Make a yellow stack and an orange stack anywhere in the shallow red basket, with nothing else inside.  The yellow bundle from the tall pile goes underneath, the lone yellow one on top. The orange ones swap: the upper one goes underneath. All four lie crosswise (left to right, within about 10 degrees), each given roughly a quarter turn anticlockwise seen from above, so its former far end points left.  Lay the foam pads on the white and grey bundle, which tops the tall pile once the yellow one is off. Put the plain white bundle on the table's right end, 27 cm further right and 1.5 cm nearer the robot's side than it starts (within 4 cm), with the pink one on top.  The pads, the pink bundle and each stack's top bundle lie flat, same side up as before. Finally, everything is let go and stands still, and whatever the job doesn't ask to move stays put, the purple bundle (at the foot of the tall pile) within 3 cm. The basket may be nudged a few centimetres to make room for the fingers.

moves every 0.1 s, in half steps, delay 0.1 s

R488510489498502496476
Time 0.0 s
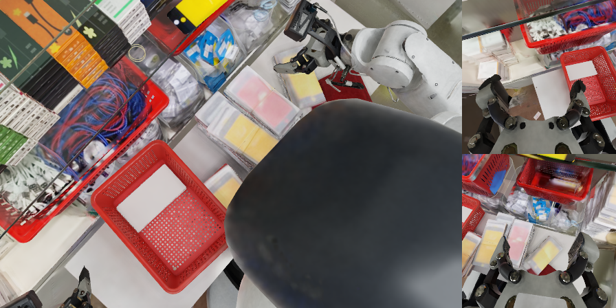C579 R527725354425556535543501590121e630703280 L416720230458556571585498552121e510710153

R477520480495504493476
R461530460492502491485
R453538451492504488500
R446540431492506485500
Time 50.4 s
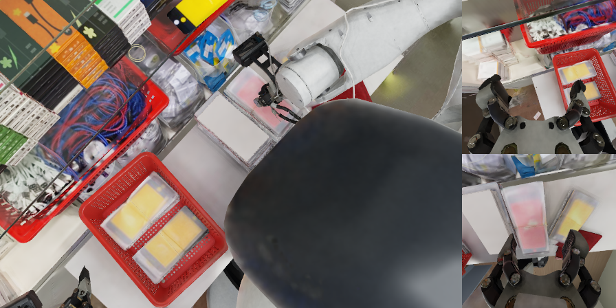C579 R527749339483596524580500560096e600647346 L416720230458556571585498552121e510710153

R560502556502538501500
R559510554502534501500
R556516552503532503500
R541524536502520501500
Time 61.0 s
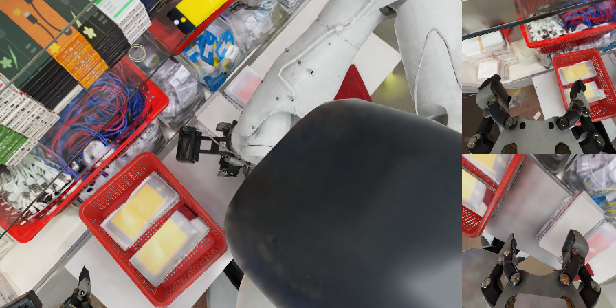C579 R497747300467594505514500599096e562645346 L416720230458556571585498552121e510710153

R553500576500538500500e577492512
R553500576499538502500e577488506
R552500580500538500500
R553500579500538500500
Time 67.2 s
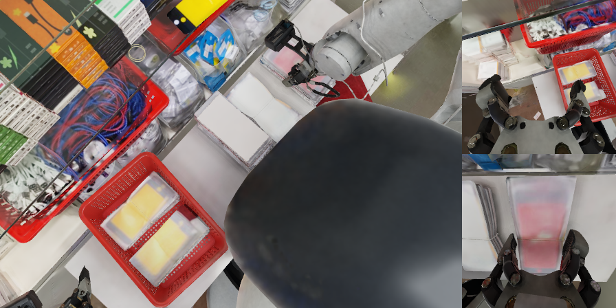C579 R541771357474594522566501575096e598644346 L416720230458556571585498552121e510710153

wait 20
R500480500
R500462500
R488436495
R484420491
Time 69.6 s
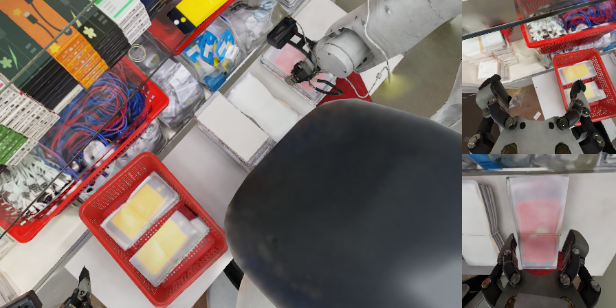C579 R542767357475594522567500575096e601641345 L416720230458556571585498552121e510710153

R458426466
R440442444
R430468422
R428488418
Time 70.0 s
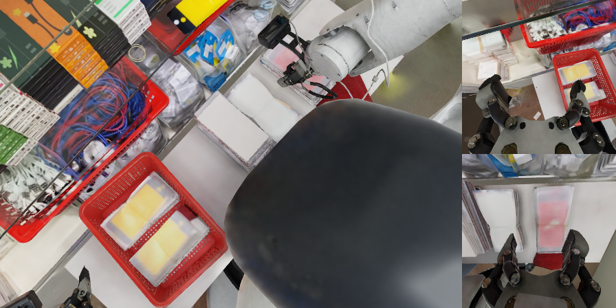C579 R535754349475594523568500574096e602636344 L416720230458556571585498552121e510710153

R438500422499494502500
R446502431
R463500449
R469500459
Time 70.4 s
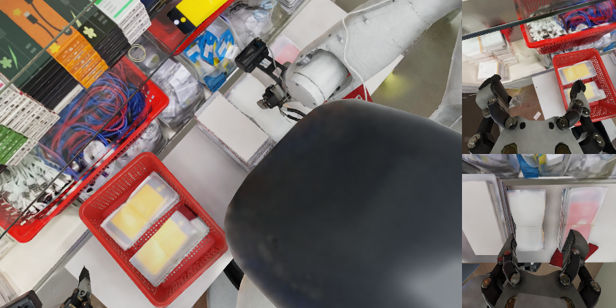C579 R523754335474594523566500575096e591639347 L416720230458556571585498552121e510710153

R483500477e466494502
R492498491e476488500
hold
R496498499
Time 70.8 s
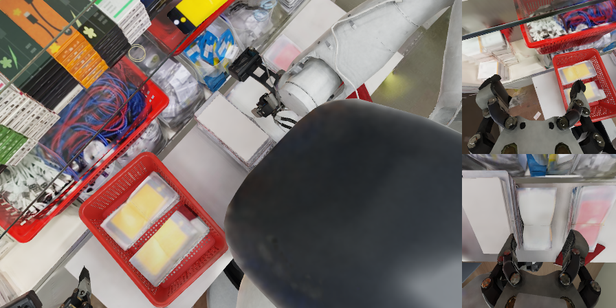C579 R521754333475594522566500575096e586639348 L416720230458556571585498552121e510710153

R497498497
R497498497
R497498497
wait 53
R500520500
R500538500
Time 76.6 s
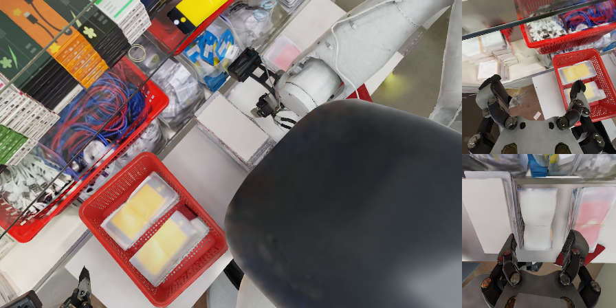C579 R520754332473594522565501576096e585640348 L416720230458556571585498552121e510710153

R504548501
R504550501e462520504
R504546501e460516503
R506544502
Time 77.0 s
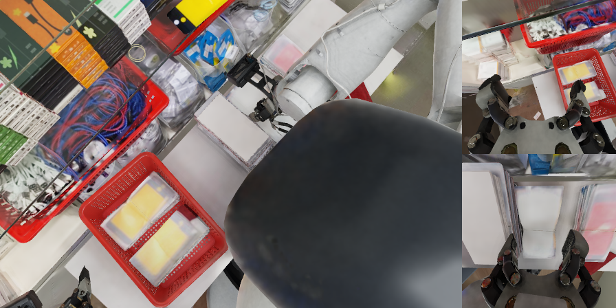C579 R520764332473594522566501576096e580644349 L416720230458556571585498552121e510710153

R506538502
R504534501
R502530501
R502526501e476512497
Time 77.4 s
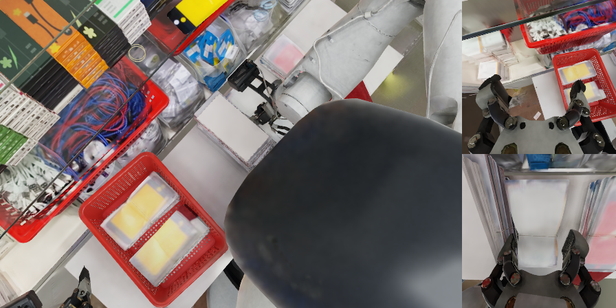C579 R520770332474594522566501576096e575648349 L416720230458556571585498552121e510710153

R502520501e477506499
R505518504
R506512502501502498460
R506506502501502498460
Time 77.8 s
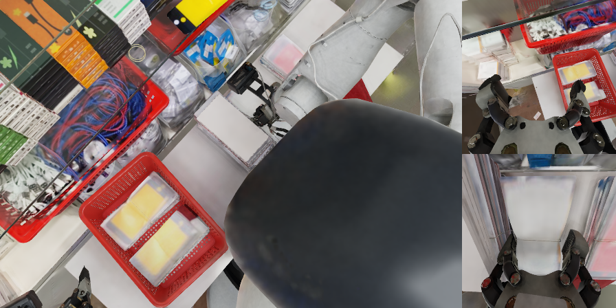C579 R520773332473594522566501575085e573649348 L416720230458556571585498552121e510710153

R505504504501500498460
R505502504501500498460
R505502504500500500460
R503502503500500500460
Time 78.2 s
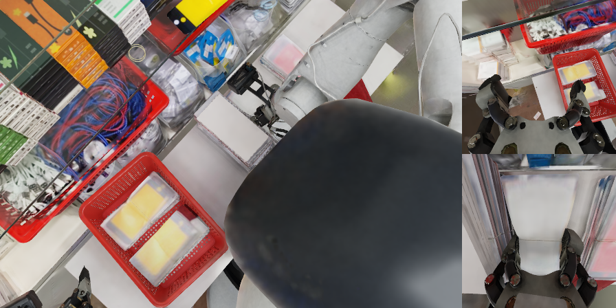C579 R520773332473594522566501575081e573650348 L416720230458556571585498552121e510710153

R503488503
R503474503
R502454501
R499438502
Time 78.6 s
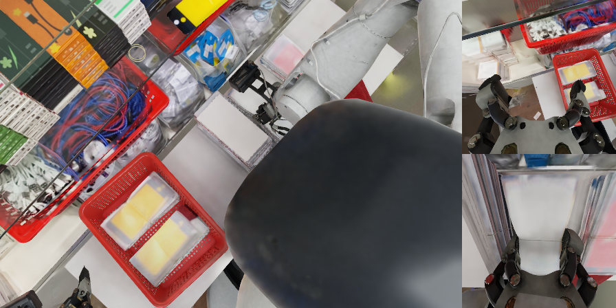C579 R522769333475594522566500575081e575646348 L416720230458556571585498552121e510710153

R498438506e518444495
R499444507e512446492
R499468504
R494488500
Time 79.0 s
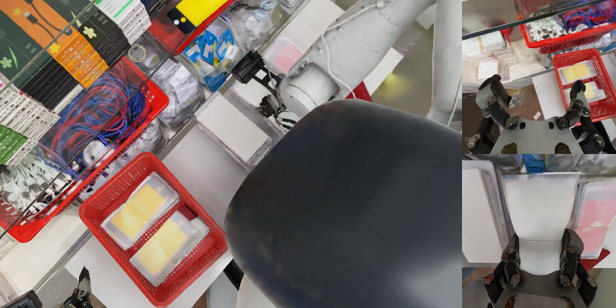C579 R522759334474594523566500575081e578638348 L416720230458556571585498552121e510710153

R495496496
R495496496
R495496496
R495498496
R497498497
hold
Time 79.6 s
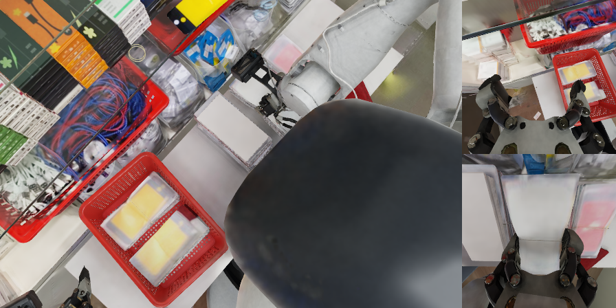C579 R522759334474594522566500575081e579637347 L416720230458556571585498552121e510710153

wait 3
R514500512
R527500527
R550500549
R562500565
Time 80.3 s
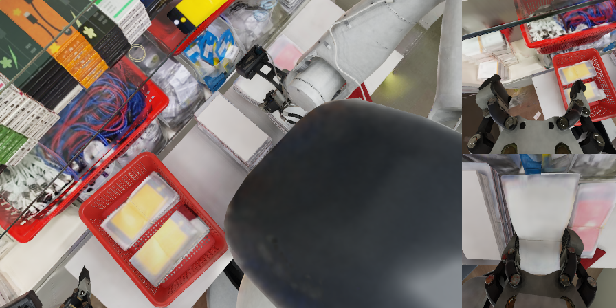C579 R526759337473594521565502576081e582635347 L416720230458556571585498552121e510710153

R574500579
R578498584
R581498587
R582498588
